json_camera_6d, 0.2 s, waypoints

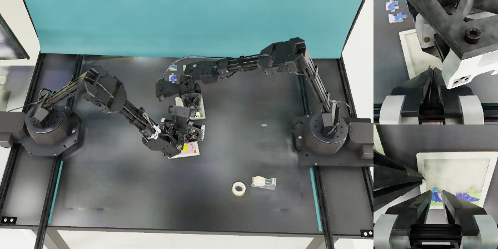R 17 -52 1513, 2 56 83, -9 -83 56, 13. L 0 -20 1504, 21 -49 85, 97 17 -14, 0. Camera 1254, 0 -56 -83
{"right": {"position": [0.017, -0.052, 1.513], "rotation": [-0.996, 0.079, -0.035, -0.086, -0.826, 0.557], "gripper": 0.013}, "left": {"position": [0.000, -0.020, 1.504], "rotation": [0.081, -0.855, -0.512, 0.975, 0.175, -0.137], "gripper": 0.000}}

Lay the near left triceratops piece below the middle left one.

{"right": {"position": [0.018, -0.046, 1.518], "rotation": [-0.996, 0.086, -0.039, -0.093, -0.826, 0.557], "gripper": 0.012}, "left": {"position": [-0.003, -0.015, 1.514], "rotation": [0.098, -0.862, -0.498, 0.977, 0.180, -0.118], "gripper": 0.000}}
